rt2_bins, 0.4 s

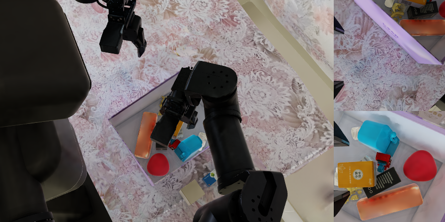R 310 18 118, -2 -2 -100, -65 76 0, 68. L 246 258 181, -10 -14 -98, -82 57 0, 70. Camera 173 -221 955, 13 31 -94, 92 -39 0

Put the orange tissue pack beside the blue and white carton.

0 128 134 122 129 125 132 90 128 128 128 128 128 128 87
